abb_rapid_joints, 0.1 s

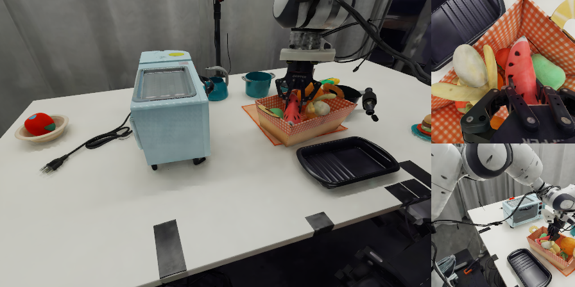R joints 1 44 -13 -90 19 116 24, 623 -70 82, -24 17 -96, 69 72 -4, 38. Camera 167 407 427, 72 -31 -62, -41 -91 -3
MoveAbsJ [1.3,43.5,-12.7,-89.9,18.8,116.4,24.1], vmax, fine, tool0;
g_MoveTo 38.2;

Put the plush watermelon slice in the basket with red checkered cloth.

MoveAbsJ [0.3,44.1,-11.7,-89.0,20.1,116.3,22.6], vmax, fine, tool0;
g_MoveTo 0.1;
